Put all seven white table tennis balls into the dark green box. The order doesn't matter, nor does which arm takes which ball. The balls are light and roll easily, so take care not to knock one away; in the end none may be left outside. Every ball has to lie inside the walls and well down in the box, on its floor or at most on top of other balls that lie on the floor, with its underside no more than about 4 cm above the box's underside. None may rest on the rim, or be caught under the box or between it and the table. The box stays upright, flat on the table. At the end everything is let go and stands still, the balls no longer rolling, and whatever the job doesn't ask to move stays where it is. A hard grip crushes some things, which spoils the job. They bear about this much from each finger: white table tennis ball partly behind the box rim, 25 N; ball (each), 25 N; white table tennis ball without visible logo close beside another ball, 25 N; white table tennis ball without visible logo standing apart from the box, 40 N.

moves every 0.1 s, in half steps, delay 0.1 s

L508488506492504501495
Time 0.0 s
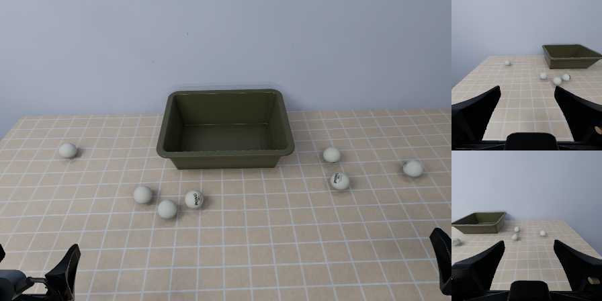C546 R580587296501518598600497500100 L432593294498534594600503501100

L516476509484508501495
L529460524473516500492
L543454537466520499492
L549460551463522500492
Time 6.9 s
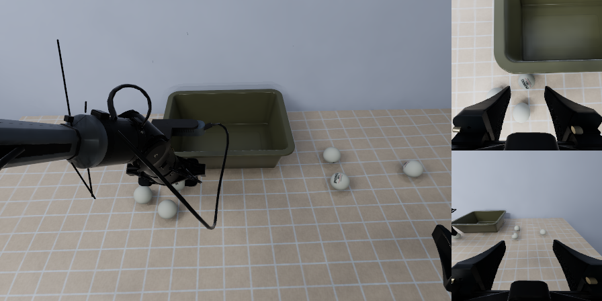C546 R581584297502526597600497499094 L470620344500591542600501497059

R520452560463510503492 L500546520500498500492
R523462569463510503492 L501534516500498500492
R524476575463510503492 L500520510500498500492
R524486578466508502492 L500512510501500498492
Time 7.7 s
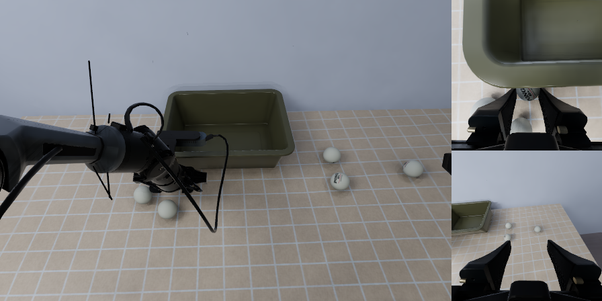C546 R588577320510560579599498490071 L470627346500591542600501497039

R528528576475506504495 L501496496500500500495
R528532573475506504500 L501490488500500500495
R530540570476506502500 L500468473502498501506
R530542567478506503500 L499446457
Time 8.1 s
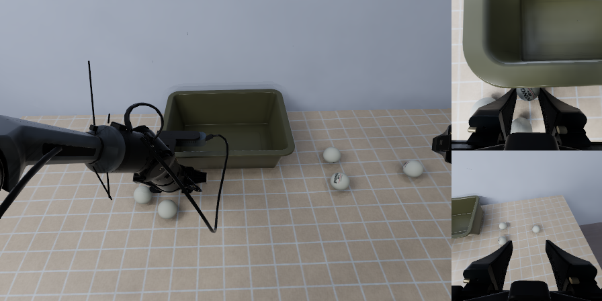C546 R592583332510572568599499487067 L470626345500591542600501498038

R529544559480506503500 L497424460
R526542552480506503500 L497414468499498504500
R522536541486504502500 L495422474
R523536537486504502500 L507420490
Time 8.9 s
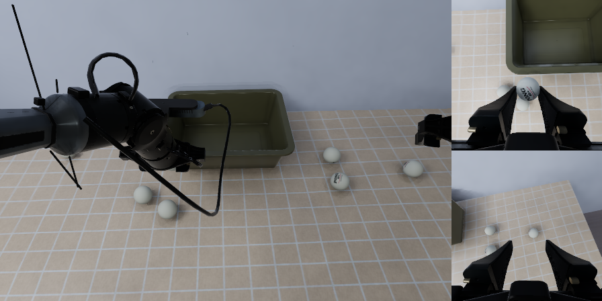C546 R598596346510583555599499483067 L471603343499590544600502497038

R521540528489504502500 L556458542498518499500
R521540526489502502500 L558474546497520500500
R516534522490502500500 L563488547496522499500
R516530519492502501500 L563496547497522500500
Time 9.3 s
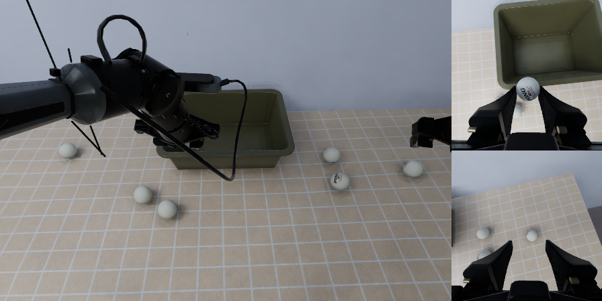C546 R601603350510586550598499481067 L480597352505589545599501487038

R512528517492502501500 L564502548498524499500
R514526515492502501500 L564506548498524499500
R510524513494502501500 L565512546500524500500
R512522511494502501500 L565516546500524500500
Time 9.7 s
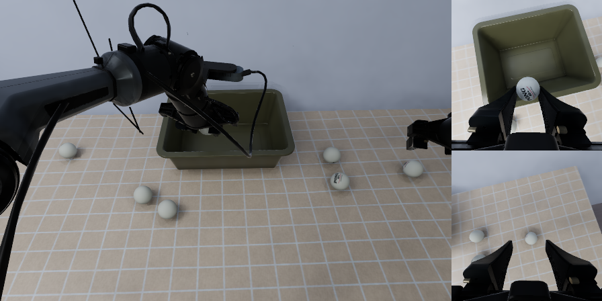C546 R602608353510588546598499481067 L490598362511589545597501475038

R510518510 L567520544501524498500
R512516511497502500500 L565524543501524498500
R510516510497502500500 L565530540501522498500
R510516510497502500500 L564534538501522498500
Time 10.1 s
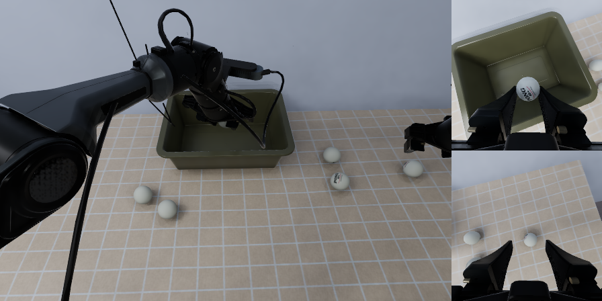C546 R603611354510589544598499480067 L500602371517588545593501463038

R510514510 L562540534501522498500
R512514511497502500500 L559544531501522498500
R510514510 L553548527501520498500
R510512510 L543544519501516498500
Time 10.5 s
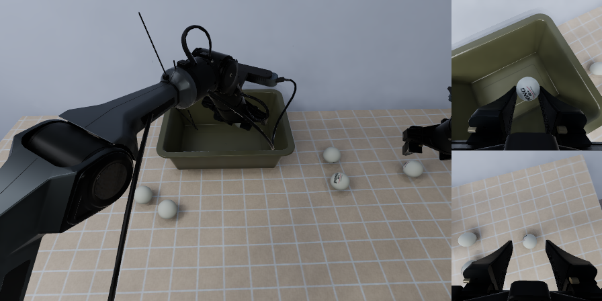C546 R604614355509590542598499480067 L508610378522587544588501453038

R507510508497502500500 L536538512500512500500
R507504508 L526520505500508500500
R507502508 L522514504
R506504505 L520514500
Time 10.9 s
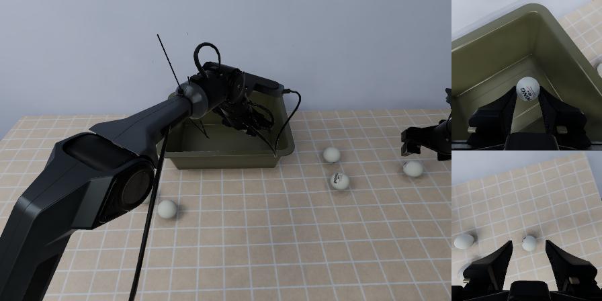C546 R604615355509590542598499480067 L511617381524587544586502449038

R505506504 L517516500
R506506502 L515516496498504499500
R506504505 L515512496
R506502505 L516510499
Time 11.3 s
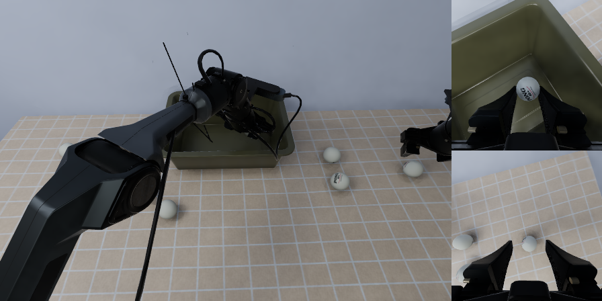C546 R604616355509591541598499480067 L512620381524587543586502449038

R506502505 L517508500
R506502505 L517508500
R506502505 L516502499
R506500505 L515496496
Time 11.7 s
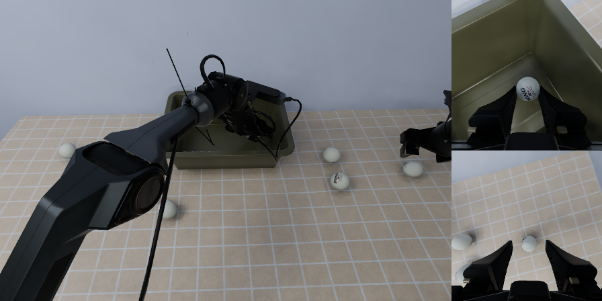C546 R604616355509591540598499480067 L513623382524587543586502448038

R506498505 L512492494
R506498505 L512492494
R506498505 L512492494
R506498505 L512492494
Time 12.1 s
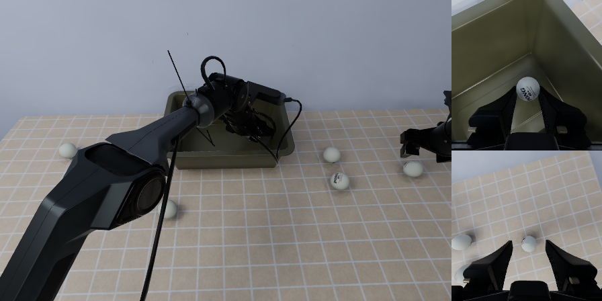C546 R605616355509591540598499479067 L513623382524587543586502448038

R504498505 L511492496
R502500504 L507492498
L501494498
hold
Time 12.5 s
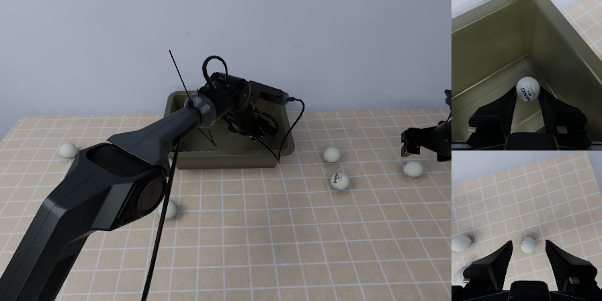C546 R605616356509591541598499479067 L515622382525587543585501448038

hold
hold
R496518495500500500495 L496488495500502500527
R496538489500500500495 L493474492500502500527
R494552485497500500492 L484450485500500500517
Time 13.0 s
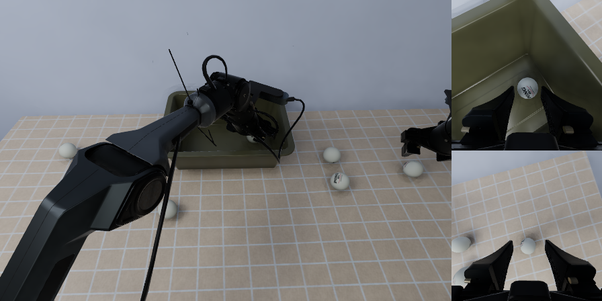C546 R605618356510590542598499479063 L515621381526587543585501447063

R492558481497500500492 L476432479
R491542486497500500492 L479444482
R493532490497498500492 L471448479497496500500
R493526492499498502492 L460450470496496502500
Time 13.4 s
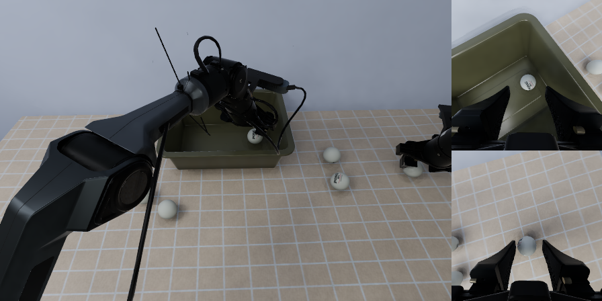C546 R605625355510591541598499478051 L513611378526586543585501447065

R493522492499498502492 L462462474496496502500
R492518491497498500492 L453462473496496502500
R492514491497498500492 L447466468496494502500
R492510491497500500492 L437472458495494504500
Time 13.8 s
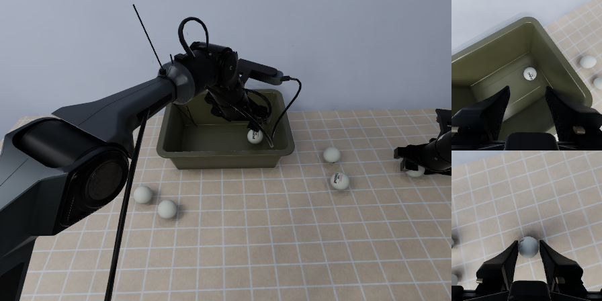C546 R605627355510590541598499478040 L506604372524588541585501448065

R492510491497498500492 L432476454495492504500
R492510491497498500492 L433482453496492502500
R492508491497498500495 L433488453496492502500
R493496490497498500495 L436496452497492500500
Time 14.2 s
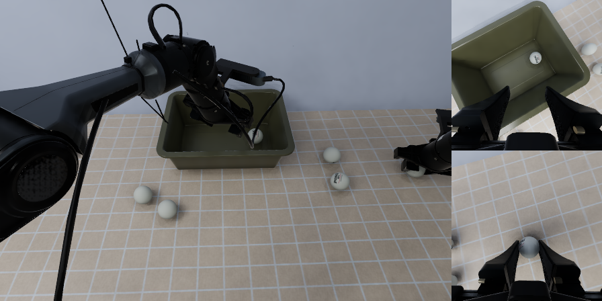C546 R605627355510590542598499478039 L495600363520590537587501451065

R491482488497498500506 L436502452497492500500
R478458496499494502500 L437506451499492502500
R466434505503492500500 L440510450498492503500
R473440510503492500500 L458506469
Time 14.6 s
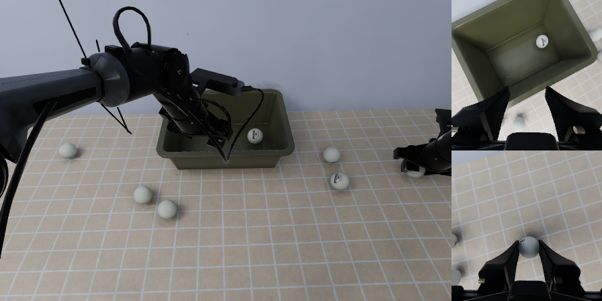C546 R603624353509591541598499480039 L486600353518592535589500454065

R462438524508490499500 L460510470
R453440533508488499500 L456514465499496502500
R442438541511484498500 L453518460499494502500
R434440546513482500500 L457518461499494502500
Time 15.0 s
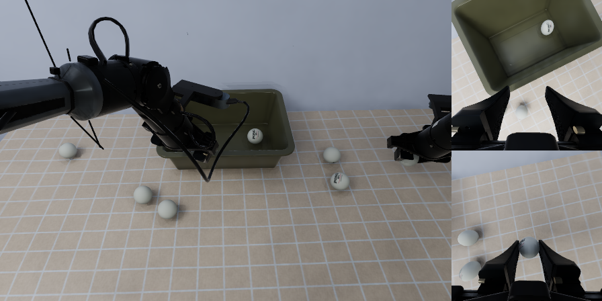C546 R596616358507589545599499487039 L479602346516593533590501456065

R431446546513482500500 L463518465
R429450545513482500500 L467518471500494500500
R428452544513482500500 L471518476
R426458542513482500500 L474516478
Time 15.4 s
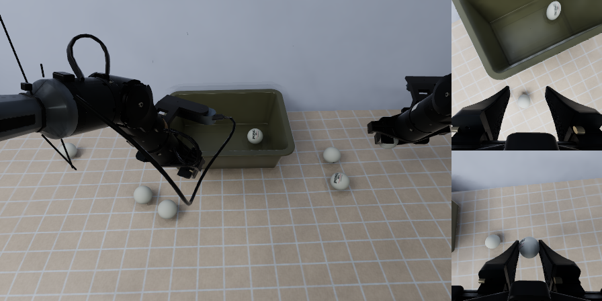C546 R584610365502586551600499498039 L474605339514594532591501458065

R423464540512482501500 L477516481500496500500
R421470539512482501500 L478516483
R421472536512482501500 L481516486
R420472538512482501500 L482514487500496500500
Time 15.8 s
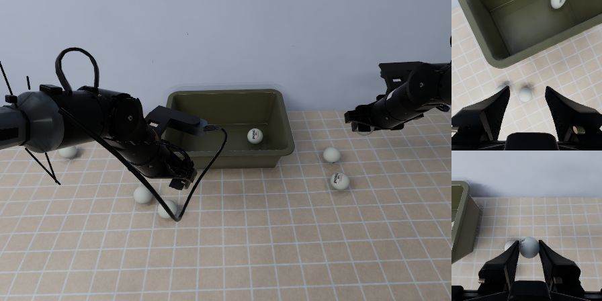C546 R571606370497583555600498508039 L471607335514594531591501458065

R418470536513482502500 L484514491
R417470535513482502500 L486514492
R415472534513484502500 L488514493
R413472533515484504500 L488514493
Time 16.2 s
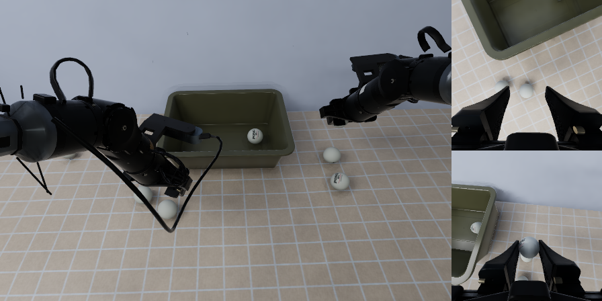C546 R558604375490581558598498518039 L469610332513594531591500459065

R413474530514484505500 L488516496
R414474528515484504500 L488516496502496501500
R414474528514484505500 L490518497
R413476527514484505500 L491518498
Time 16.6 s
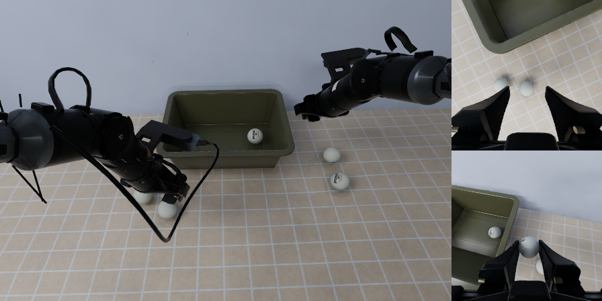C546 R544603378484577561596498528039 L468612331513594530591500460065

R411478526514484505500 L492520501
R409478525514484505500 L492522504
R411482523514486505500 L492518504
R411482523514486505500 L493516502
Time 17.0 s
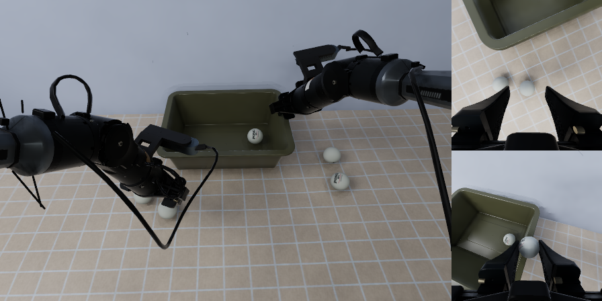C546 R529602381477574563593498536039 L467613331513594532592501460065

R412486522512486507500 L493514502
R413490523511486506500 L493514502
R413494523511486506500 L493514502
R413498523511488506500 L493512502
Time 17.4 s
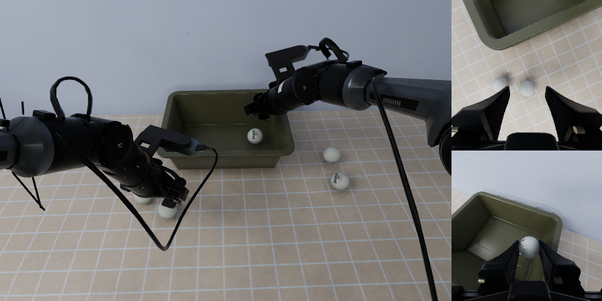C546 R515604384470571564590498544039 L467613331513594532592501460065

R414504521511488506500 L494510501
R416508522510488507500 L496506502
R422516524510490507500 L497504500
R427522528510492507500
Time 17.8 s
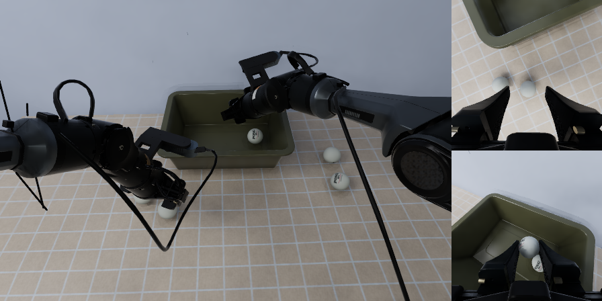C546 R502609387465568564587498550039 L467615331513594532592501460065

R450510520508494506500
R460512520506496505500
R467512521506498505500
R468512523506498505500
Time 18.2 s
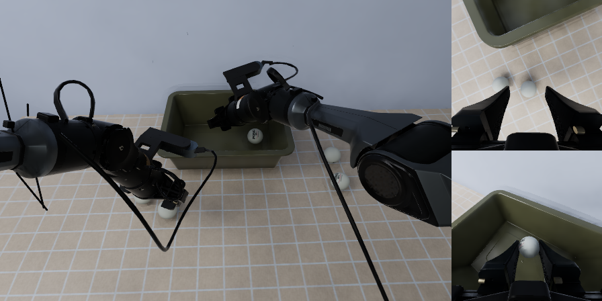C546 R495615390462567564585498552039 L467615331513594532592501460065

R475504517506498505500
R482502514505498504500
R486498515505500504500
R485496516506500505500
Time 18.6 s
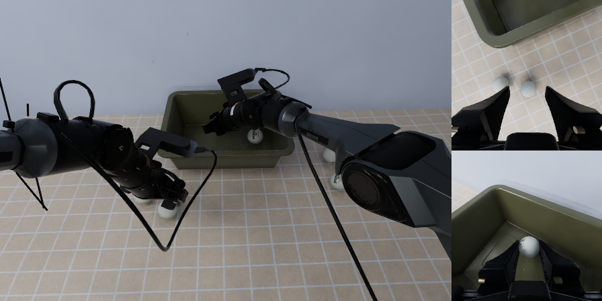C546 R492620391461567564585498553039 L467615331513594532592501461065

R488496513505500504500
R488496513505500504500
R488494513505500504500
R489494512505500504500
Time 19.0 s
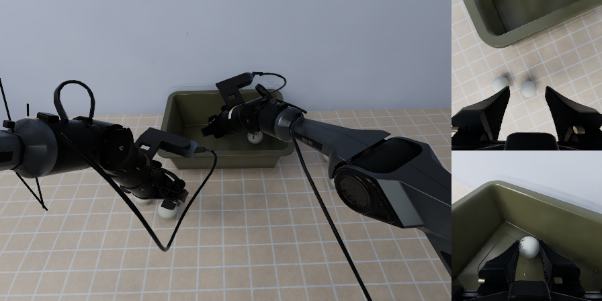C546 R491623392461566564585499553039 L467615331513594532592501461065

R489492512
R493488510
R494484508
R495484506
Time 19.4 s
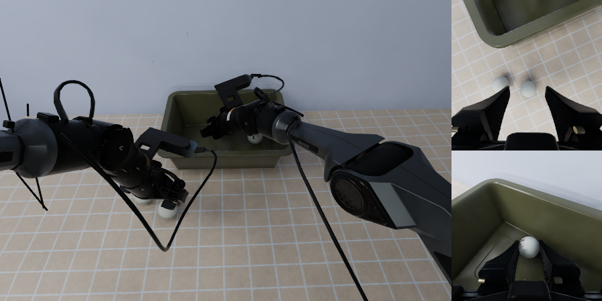C546 R490625393461566564585499553039 L467615331513594532592501461065

R495484506
R496484505
R496484505
R496484505
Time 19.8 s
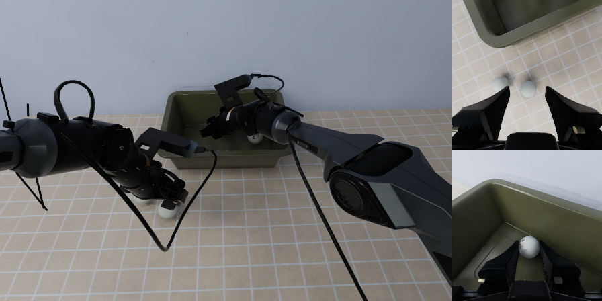C546 R490624393460566564585499553039 L467615331513594532592501461065

R498486503
R499492502
hold
hold
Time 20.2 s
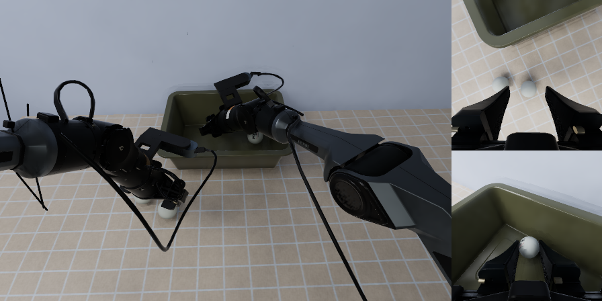C546 R490623394460565565585499553039 L467615331513594532592501461065

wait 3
R502490497500500500528 L500520497498500499495
R504482495500500500528 L500542493498500499495
R510468487500500500517 L499556492500500500492
R519460482 L502558494500500500492
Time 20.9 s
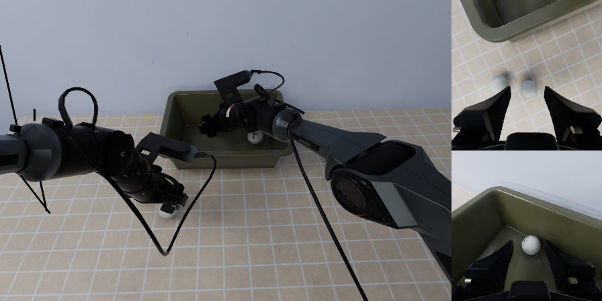C546 R490620393460564565585499553065 L466620330512594531592501461058

R531454475497502498500 L504544498501500498492
R539448477 L506534499501500498492
R550452480497506498500 L506520499501502498492
R559458481495506496500 L504514501501502498492
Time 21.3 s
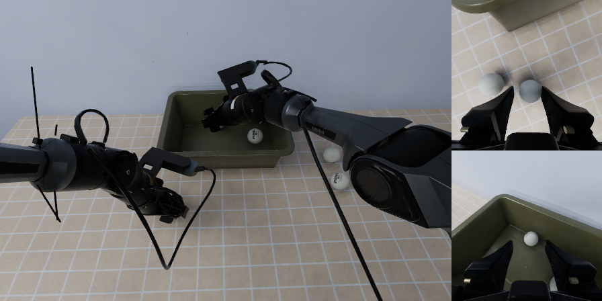C546 R494611389461565565585498553065 L465626329512594531592501462046

R563468482492508497500 L506506499501502498492
R566476482491508496500 L506504499500500500492
R569484481489510494500 L503502500500500500492
R569490481489510494500 L503502500500500500492
